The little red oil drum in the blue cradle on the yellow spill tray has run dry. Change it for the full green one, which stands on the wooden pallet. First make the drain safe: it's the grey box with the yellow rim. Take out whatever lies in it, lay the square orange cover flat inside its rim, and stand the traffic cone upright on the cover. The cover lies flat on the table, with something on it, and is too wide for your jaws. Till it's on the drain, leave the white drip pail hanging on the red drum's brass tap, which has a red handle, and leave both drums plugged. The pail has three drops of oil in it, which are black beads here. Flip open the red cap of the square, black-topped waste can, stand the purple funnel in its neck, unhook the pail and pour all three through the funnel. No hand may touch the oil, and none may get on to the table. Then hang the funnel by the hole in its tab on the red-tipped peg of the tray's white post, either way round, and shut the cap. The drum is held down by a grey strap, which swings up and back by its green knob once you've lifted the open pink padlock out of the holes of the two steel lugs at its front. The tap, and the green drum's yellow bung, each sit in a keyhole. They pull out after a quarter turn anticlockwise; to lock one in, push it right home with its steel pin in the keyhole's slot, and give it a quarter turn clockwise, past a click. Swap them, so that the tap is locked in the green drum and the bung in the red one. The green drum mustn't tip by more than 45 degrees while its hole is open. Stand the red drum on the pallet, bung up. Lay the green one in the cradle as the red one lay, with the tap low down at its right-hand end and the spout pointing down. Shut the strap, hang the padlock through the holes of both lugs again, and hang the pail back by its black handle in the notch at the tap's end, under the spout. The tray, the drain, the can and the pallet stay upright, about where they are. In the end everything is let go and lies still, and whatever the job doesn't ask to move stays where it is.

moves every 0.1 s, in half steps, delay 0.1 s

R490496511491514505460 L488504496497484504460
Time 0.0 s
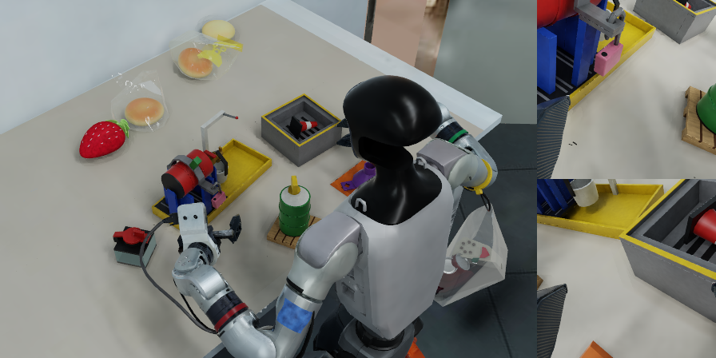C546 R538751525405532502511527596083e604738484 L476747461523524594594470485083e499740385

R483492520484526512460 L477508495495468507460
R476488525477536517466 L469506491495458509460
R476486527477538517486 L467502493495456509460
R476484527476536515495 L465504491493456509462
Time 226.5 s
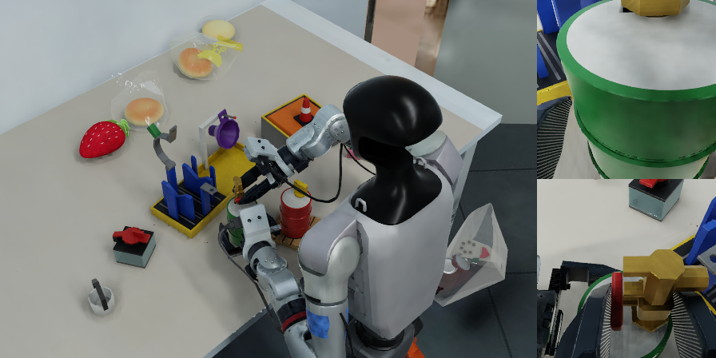C546 R484742468420552469465504594030e557731498 L487759471470522593595497532081e521748385

hold
L508492473500508502500
L514486443500516502500
L510480447502514502500
L503462450506514503500
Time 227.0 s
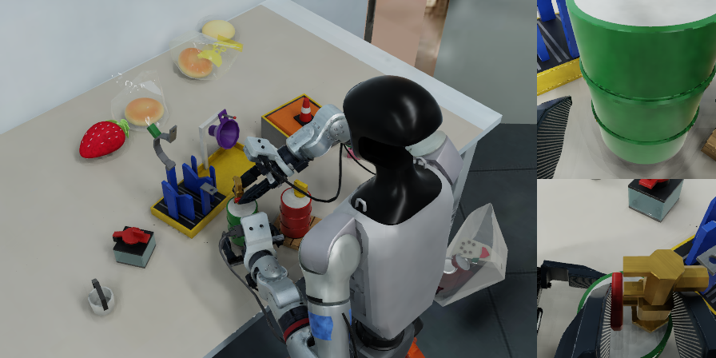C546 R484742468420552469465504594030e557731498 L489759463476524594597498525081e522744379

L504456444506514503500
L506454432504514503500
R497470506493502503490 L500462460506508503500
R495440509485504504490 L496476485504502503500
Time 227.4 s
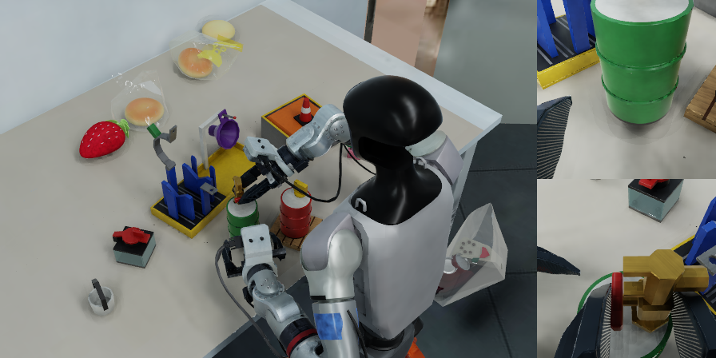C546 R484740468420551468465504594030e557730498 L491753454483523596598499518081e524737371

R495448509488504502490 L494488497
R494464513475506502490 L496496497
R491476521465508505490 L494500497
R484470526456510510490 L494502497e489490494
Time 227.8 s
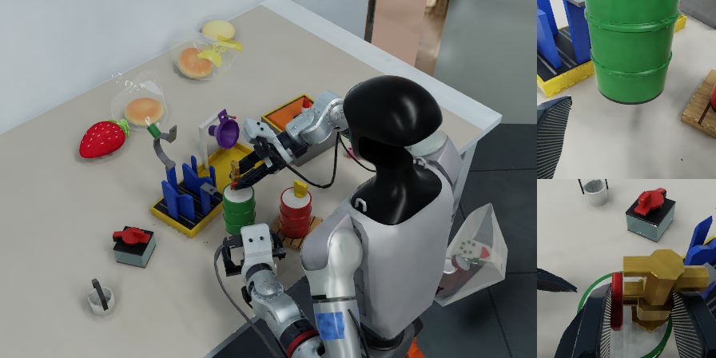C546 R482733470418546466468513594030e556728498 L491752454483521596599499517081e524735370

R481464530454510511490 L496502497e487490492
R481466530454512511490
R482470528452510509490
R483472530454512509490
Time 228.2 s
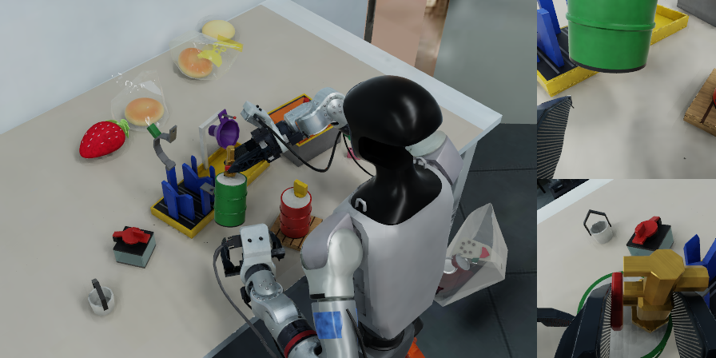C546 R479728476412532463475535590030e557731497 L490752454483522596598499518081e523734370

R484474526454512511490
R484478526454512511490
R484480526452512511490
R484484526454512511490
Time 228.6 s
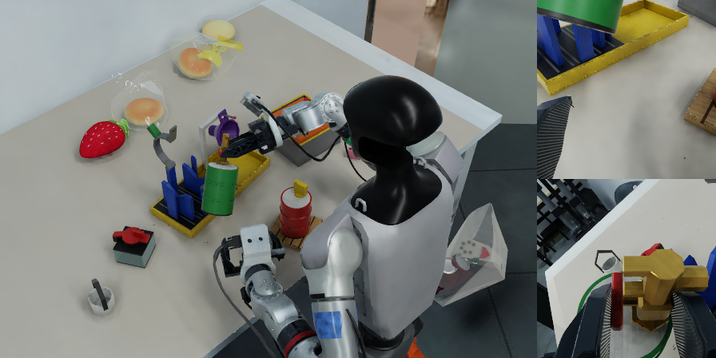C546 R476724482408517466481557580030e557734495 L490752454483522596598499518081e523734370

R486490526454512509490
R486496524454512509490 Le491492495
R486498524454514509490 Le489492494
R487502522456514510490
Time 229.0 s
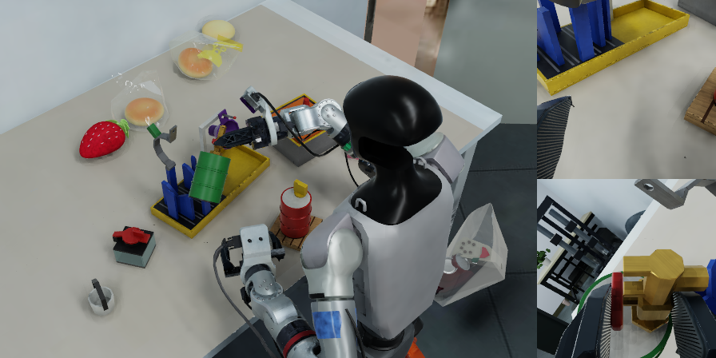C546 R472725490403504476488578562030e557739491 L490752454483522596598499517081e522734369

R487506522456514510490
R485510522456514508490
R485512520458514508490
R485516518458514508490
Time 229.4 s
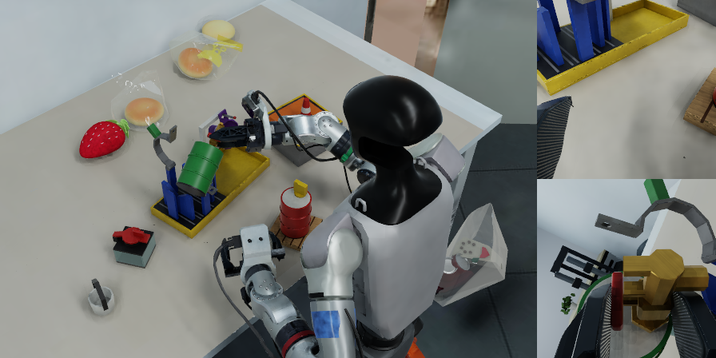C546 R470727496401497488492590544030e556742487 L490752454483522596598499518081e522733369

R487518516458516508490
R488518512463514507490
R489514508469510508490
R488510502475506506490 Le488492496
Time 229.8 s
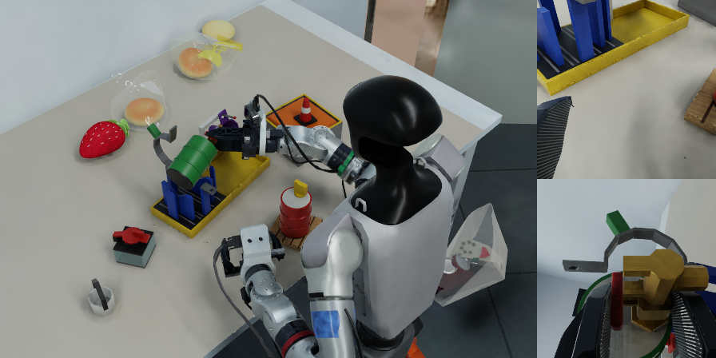C546 R468733503400495505496598519030e555745481 L490752454483522596598499518081e521733369

R492502489485500506490e487504480 Le488490496
R492496483489496506490e487504480
R492496483493496507490
R492500485491496505490
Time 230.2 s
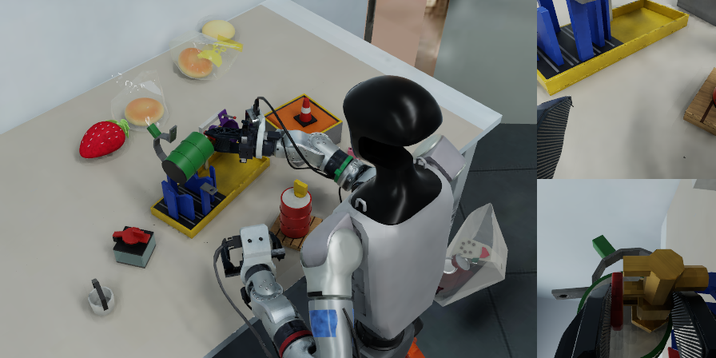C546 R467736506401496512497600508030e553745478 L490752454483522596598499518081e520732368

R490498482491498507490
R489494480491498509490
R489494480491496507490
R491488476497494508490
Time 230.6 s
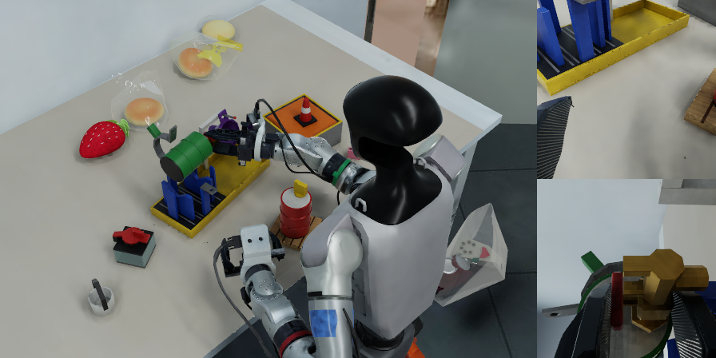C546 R467739508401497517497600501030e552746477 L490752454483522596598499518081e520732368

R492484473501490508490
R491478466505488509490
R491478466505488509490
R491476468505488509490
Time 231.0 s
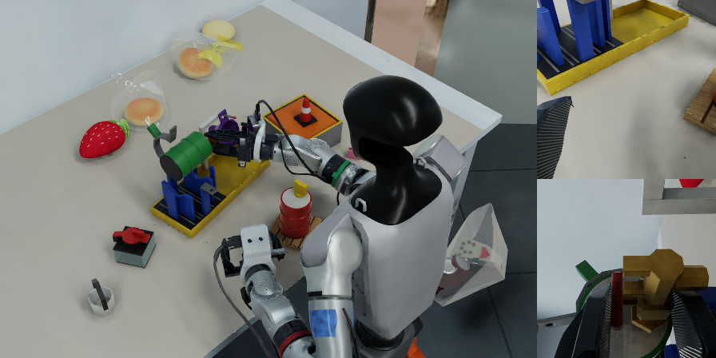C546 R467740509402498519498600499030e552746477 L490752454483522596598499518081e520732368

R491476466505488509490
R492478471505490507490
R495484479505492505490
R497492492
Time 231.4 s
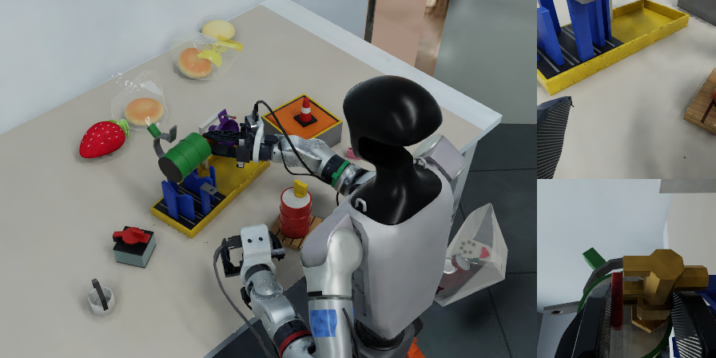C546 R466738506401495515495600500030e552746477 L490752454483522596598499518081e520732368

R498498498
hold
R502504502
hold
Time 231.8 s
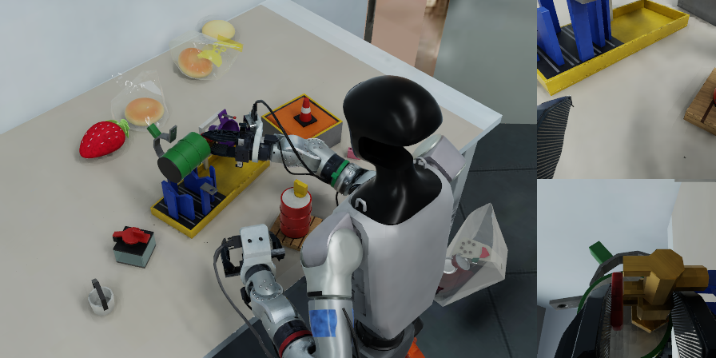C546 R466737505401493514494600501030e552745477 L490752454483522596598499518081e519732368

hold
R498520498501500496490 L507500507500518500500
R497536495501500494490 L512502514500534500500
R496550497499500492490 L514502516500544500500
R500554500499502492490 L512502516502544500500
R502550502497502493490 L512502514502544500500
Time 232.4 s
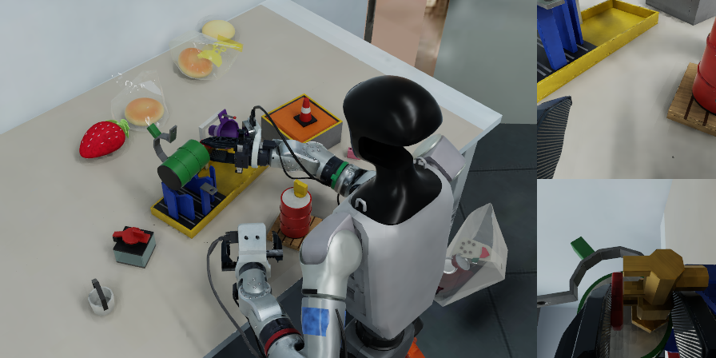C546 R465743504401497513497600501030e552745477 L493753456506522597600499494081e512732370

R502544502495502493490 L514502516500544500500
R502530500497500493490 L516504514498546498500
R502516500 L516504514498546498500
R502506500 L514504514498546498500
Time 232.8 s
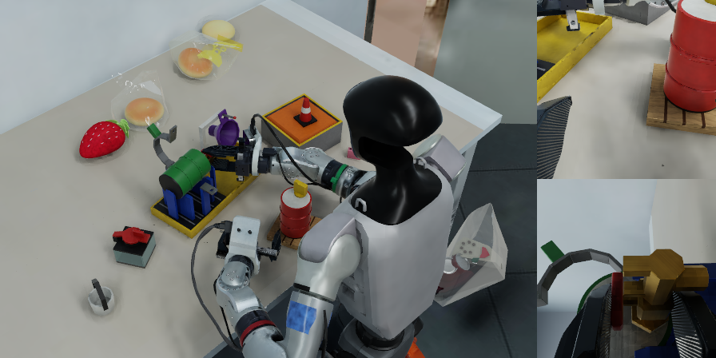C546 R465748505401500513500600499030e552746477 L496753460533521592594499466081e503734376

R502506500 L516504514500546498500
R502506500 L514506512498544498500
R502506500 L514504512498544498500
R502504500 L512504512498542500500
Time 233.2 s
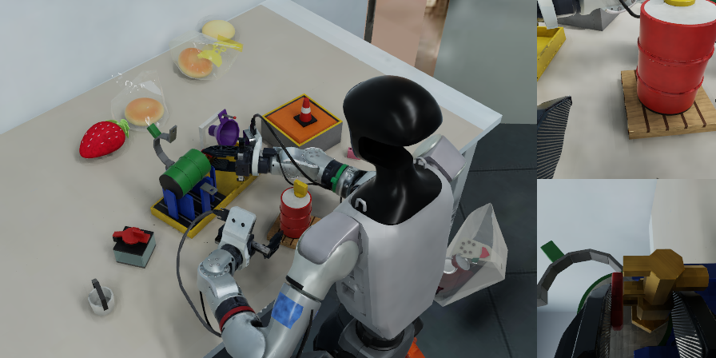C546 R465748505401500513499600499030e552746477 L499753462555521581583499444081e496736383

R502504500 L510502512500538500500
R500504500 L507504509500530500500
L507504509500530500500
L506502511500530500500
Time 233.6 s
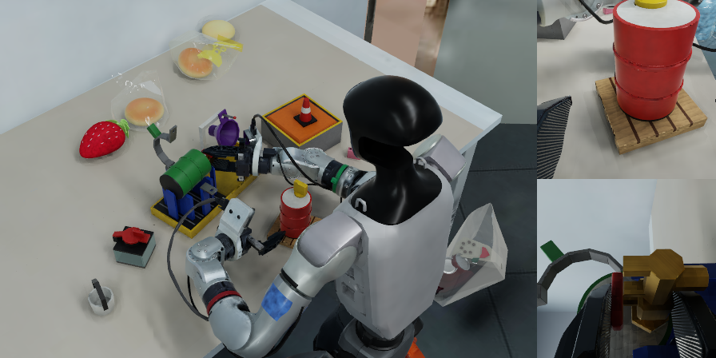C546 R465748505401500513499600499030e552746477 L501753464572520566568498426081e490737391

L506500513500530502500
L501500506500518502500
L497500504500508502500
L495496503
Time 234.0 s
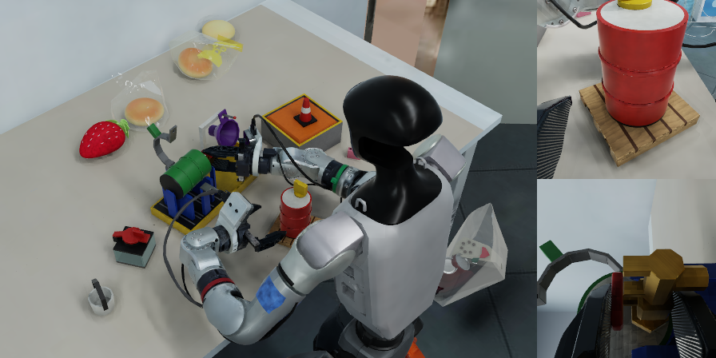C546 R465748505401500513500600499030e552746477 L503754465582520554556497417081e488738398

L495494505
L493492507
L493492507
L493494505
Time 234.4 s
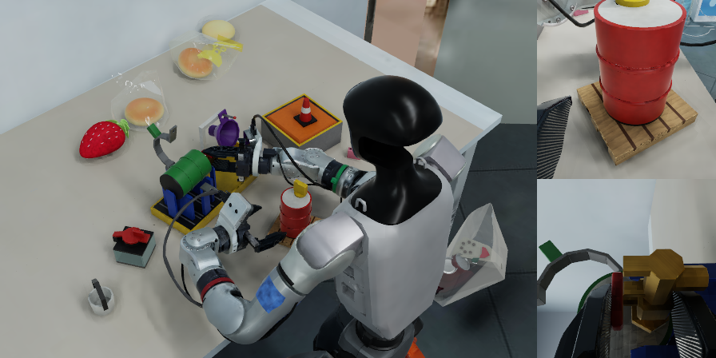C546 R465748505401500513500600499030e552746477 L503754465582521553555497417081e488738398

L495496503
L498496502
hold
hold
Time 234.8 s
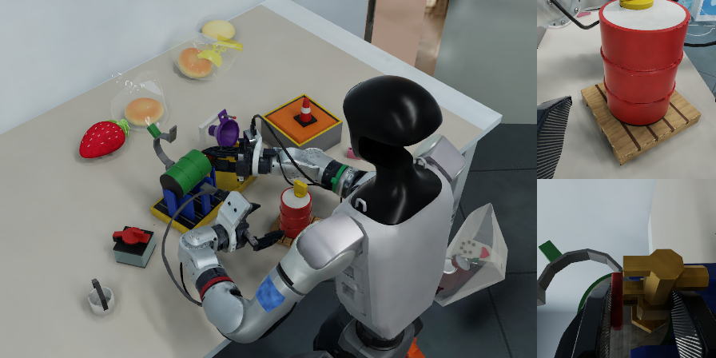C546 R465748505401500513500600499030e552746477 L502754466582521554555498417081e488739399

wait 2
L520518513
L537534524
L539534522
L536528519
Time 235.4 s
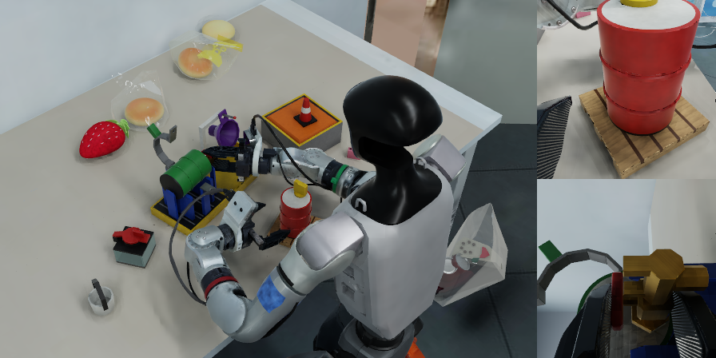C546 R465748505401500513500600499030e552746477 L506756468582520554555499417081e489740400

L534522519
L538520520
L527512512
L523510509
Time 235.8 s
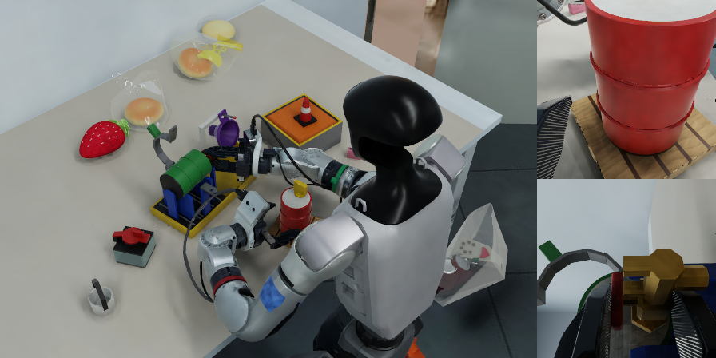C546 R465748505401500513500600499030e552746477 L511760472581521554556499417081e491743402

L523508509
L525508512
L521506509
L519506509
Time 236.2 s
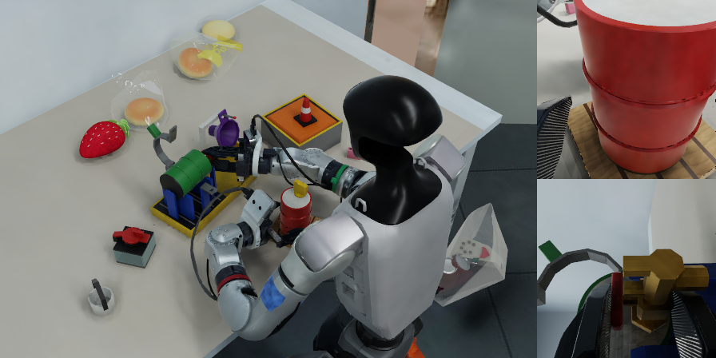C546 R465748505401500513500600499030e552746477 L514761473581521554556499417081e492744403

L521506509
L521506509
L516504504
L512502502
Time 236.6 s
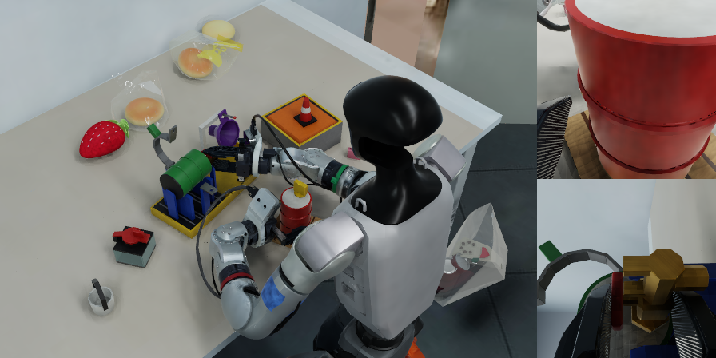C546 R465748505401500513500600499030e552746477 L516761475581521554556499417081e492745404

L508502499
L508502499
L508502499
L508502499
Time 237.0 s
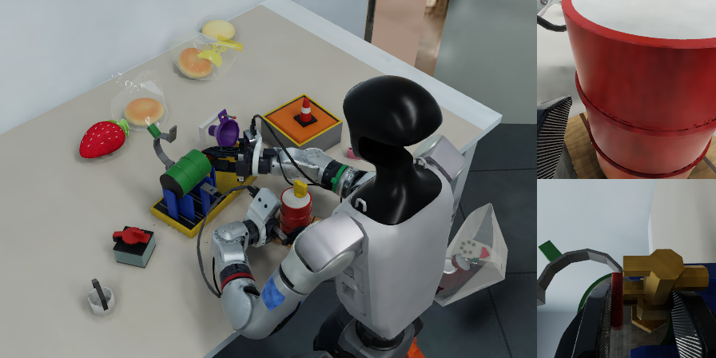C546 R465748505401500513500600499030e552746477 L516762475581521554556499417081e493745404

L506500499
hold
L502500500500500500470
L500500500500500500470
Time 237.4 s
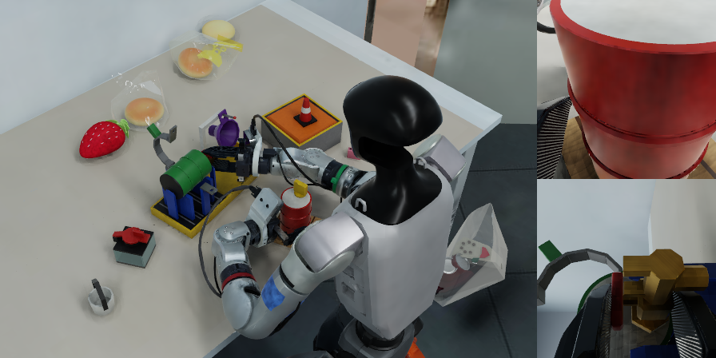C546 R465748505401500513500600499030e552746477 L517762475582521554555498417076e493745404

L500500500500500500482
L500500500500500500488
L500500500500500500488
L500500500500500500488
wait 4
R500500500500500500523 L496486499
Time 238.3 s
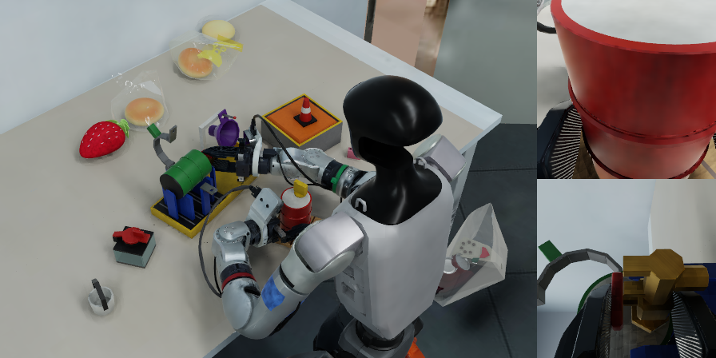C546 R465748505401500513500600499030e552746477 L517762475582521554555499417065e492745404

R500500500500500500523 L492474497
R500500500500500500516 L469470489500494498490
R502506500 L448466484505488497490
R502506500 L429468477505484497490
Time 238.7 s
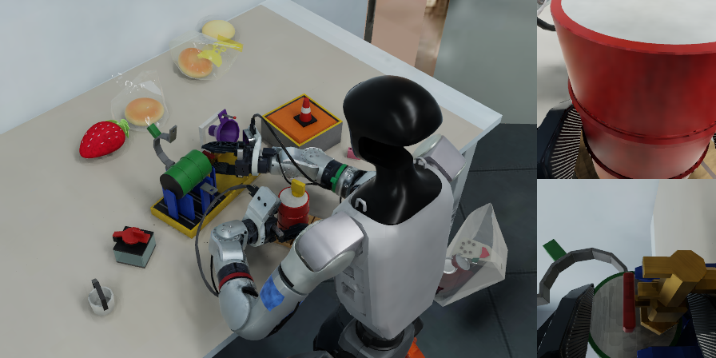C546 R465747504401499513499600499052e552746477 L513760473580523555557496418065e491743402

R502506502 L423470475505484497490
R502508500 L423470476507484497490
R524506502 L423472476507484497490
R548506503 L419472474506484499490
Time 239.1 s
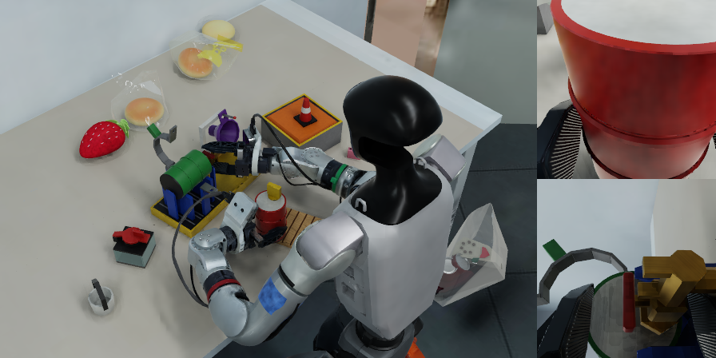C546 R466748505401499513499600499052e553746477 L503757469576522561563495423065e489740398

R554498502 L421474476504484499490
R559486511509494505500 L445478486504488499490
R563484513515488506500 L472482496506492499490
R556482506525480508500 L486484500506496501490
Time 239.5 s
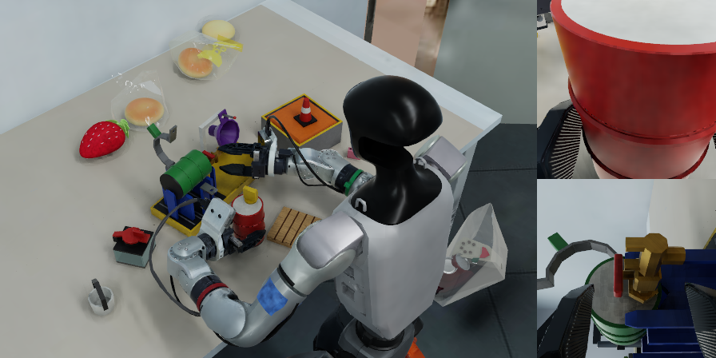C546 R475749505401500512500600501052e559750476 L493756465572522566568494427065e488738396

R543478498531476511500 L490486501e490486497
R534482489535472511500 L490488501e488484496
R529484484537470511500 L492488501
R523488481537470509500 L495492503
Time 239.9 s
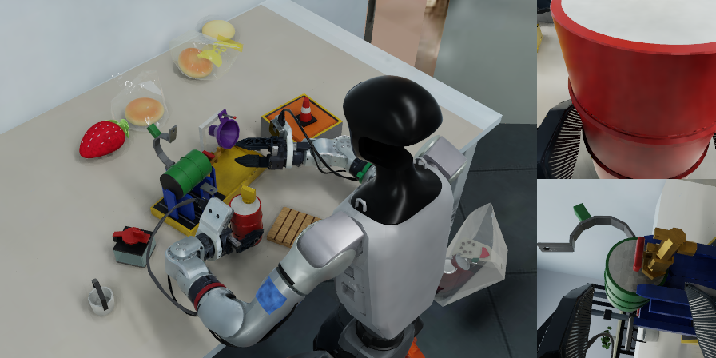C546 R483745505400492496492598520052e566749483 L492755465572522566569495428065e487736395

R521490483537472509500 L496494501
R517490478535472509500 L496496501
R515490478537472509500
R512490475537474509500
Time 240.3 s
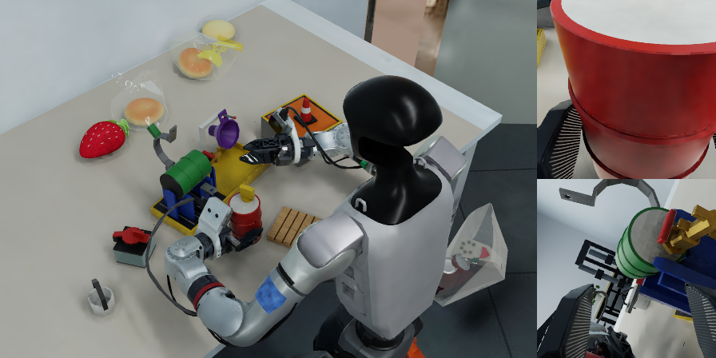C546 R486742501404489476480590538052e568745489 L491754465571520567569496428065e487736395

R510490475537474509500
R509488477537476509500
R509486479539474510500
R509486479539476510500 Le492488499
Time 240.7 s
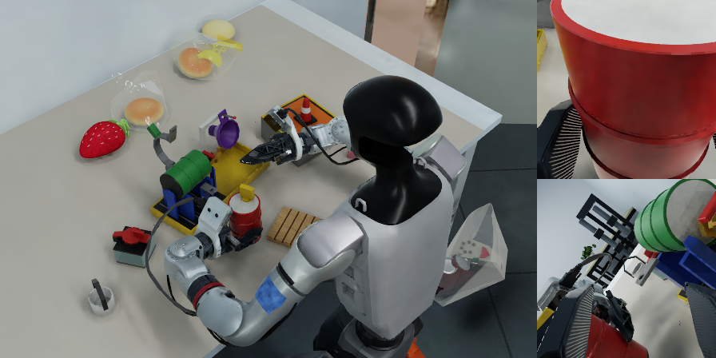C546 R488741495410491457467579552052e568741493 L491754465571521567569496428065e487736395

R509486479539476510500 Le492488499
R509486479539476512500
R509484479539474512500
R509484481539474512500
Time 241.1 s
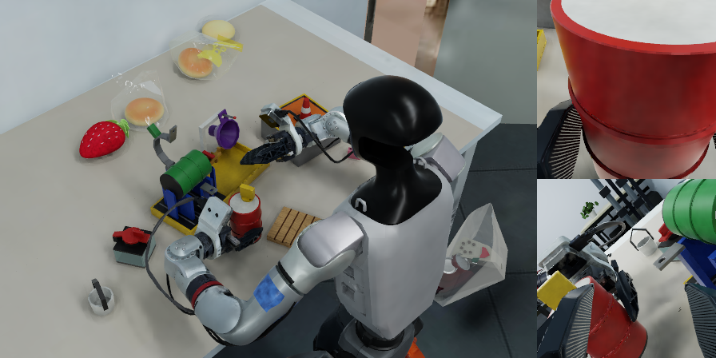C546 R489738489419497441453563561052e566737496 L491754465571521567569496428065e486735395

R509484481539476512500
R509484481539476512500
R509484481539476512500
R507482483538476514500
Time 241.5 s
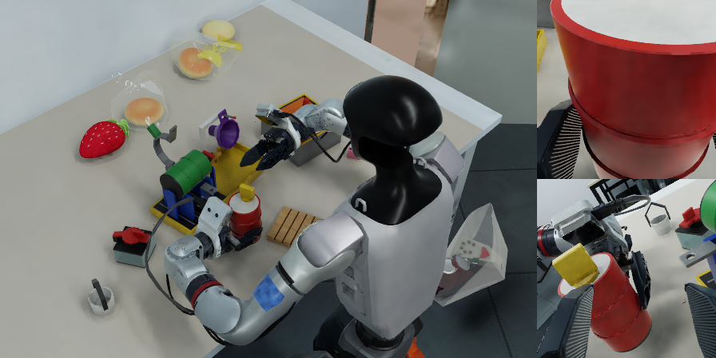C546 R490736483431508428438546564052e564733499 L491754465571521567569496428065e486735395

R507482483538476514500
R507482483538476514500
R508482485539476512500
R505486495527486510500
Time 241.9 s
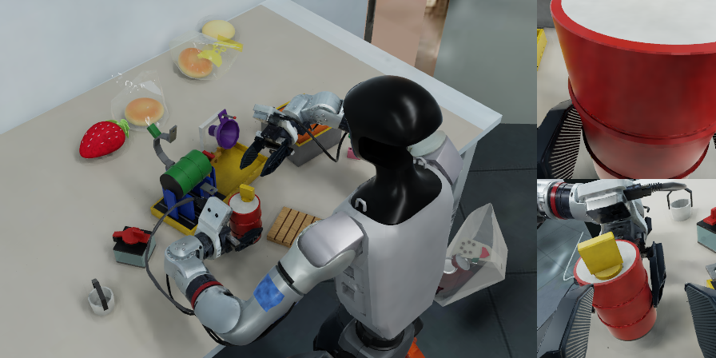C546 R492734477445522420423525559052e562728501 L491754465571521567569496428065e486734395

R505486497523488509500 Le494490499
R503486496523488509500 Le494490499
R501484496525486510500
R499486504515492506500
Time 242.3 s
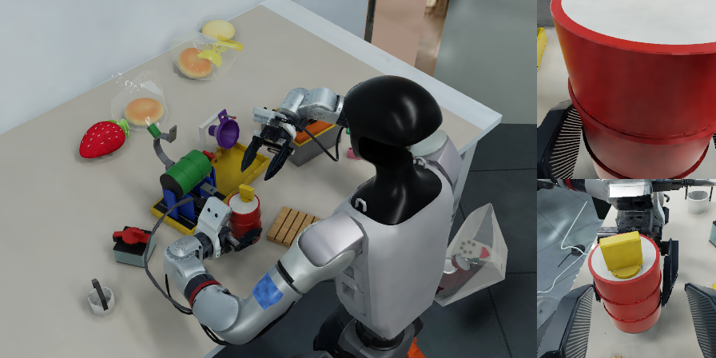C546 R493733475452531418417515554052e560725502 L491754465571521567569496428065e485733395

R499486504513494506500
R500484502515494508500
R500484498519490511500
R500482498519490511500
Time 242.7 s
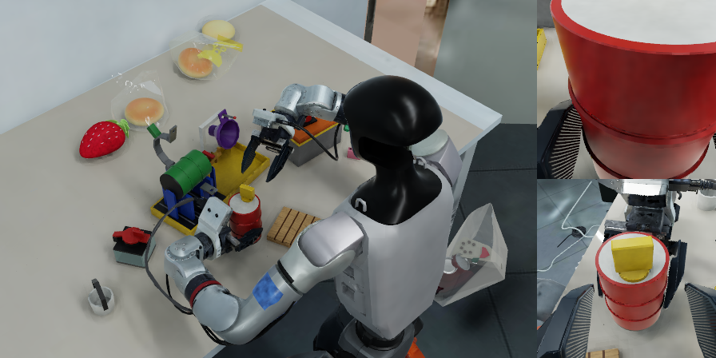C546 R494733472458538418413507548052e559722502 L491754465571521567569496428065e485733395

R497486504513496508500e499476508
R497488508507500505500e503482507
R497488510
R495486509499504504500
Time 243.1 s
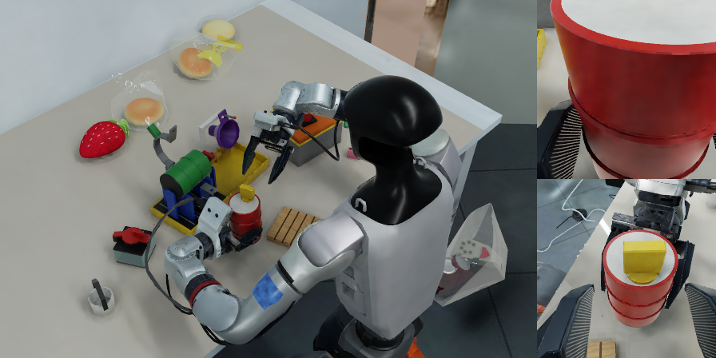C546 R494733472461543419411503545052e558720503 L491754465571521567569496428065e485733395

R492484511499504506500
R492484511499504506500
R494486511497504506500
R497490506
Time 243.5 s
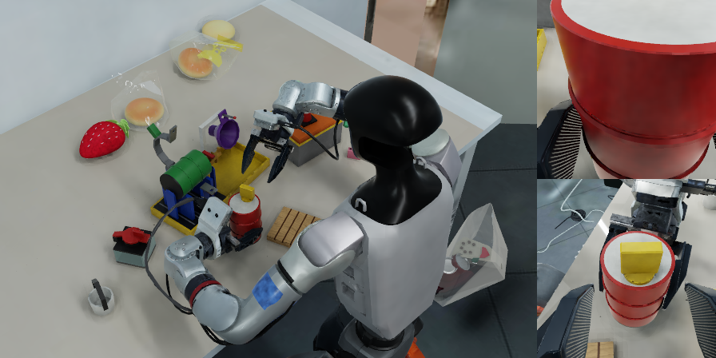C546 R494732472459542419411502546052e558720503 L491754465571521567569496428065e485733395

R497494504
hold
hold
hold
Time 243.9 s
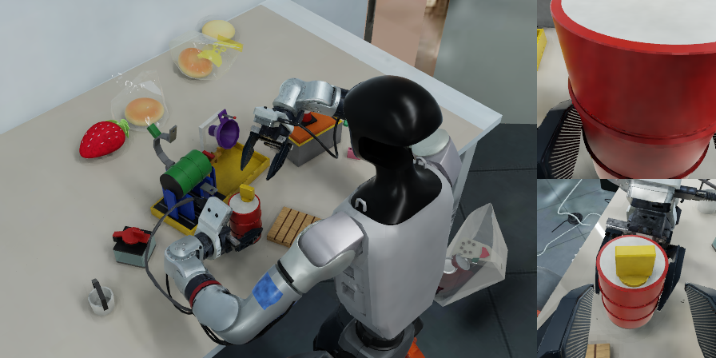C546 R493731473458541419411502546052e558720503 L491754465571521567569496428065e485733395

hold
R494508485500498498500
R490514474498496498500
R486520470499496496500
R489520476499496496500
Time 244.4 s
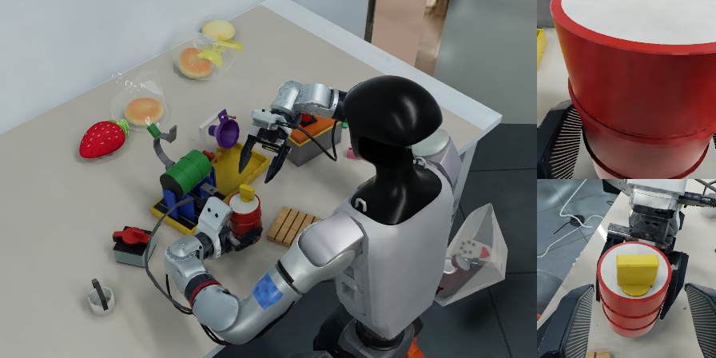C546 R492731470460540418411502545052e557720502 L491754465571521567569496428065e485733395

R490520482
R492516483
R494516483
R494514483
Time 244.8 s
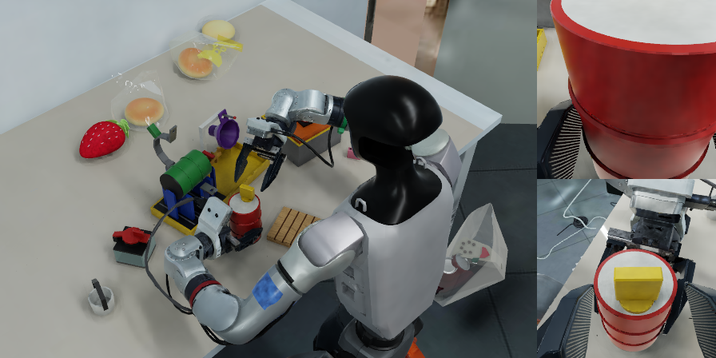C546 R490733467460540417410503544052e555721501 L491754465571521567569496428065e485733395

R495514481e494496499
R495514481e494496499
R500510486
R501506492
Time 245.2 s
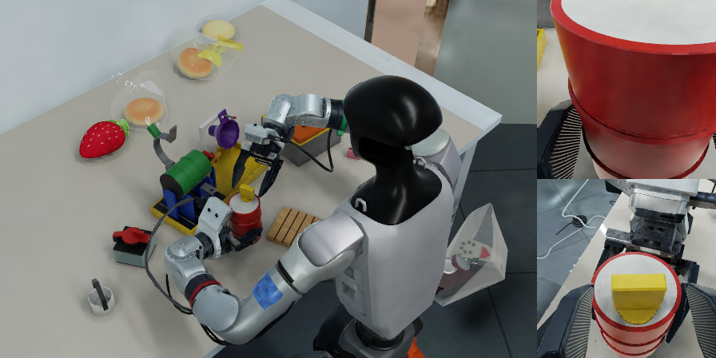C546 R489735465460540418411504545052e554721501 L491754465571521567569496428065e485733395

R501502494
R501502496
R501502496
R501502496
R501502496
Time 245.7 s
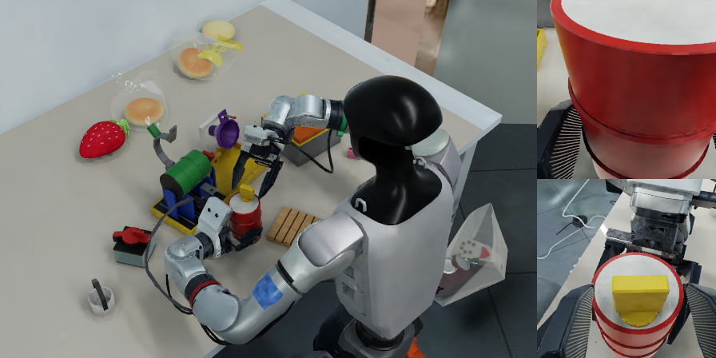C546 R489736465461540417410504544052e554721501 L491754465571521567569496428065e485733395

hold
hold
R500500498500498500465
R500500498500498500465
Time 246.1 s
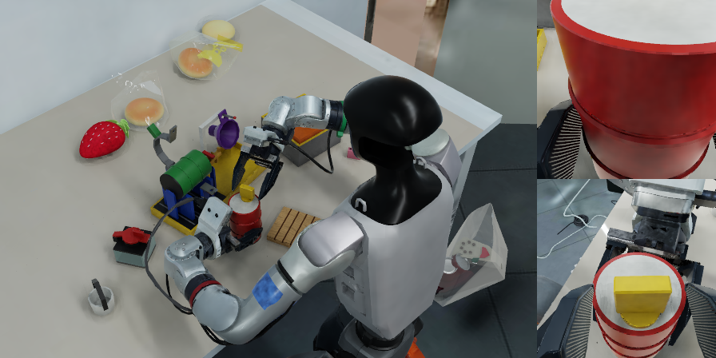C546 R489736464461540417410504544046e554721500 L491754465571521567569496428065e485733395

R500500500500500500478
R500500502500500500490
R500500500500500498490
R500500500500500498490
hold
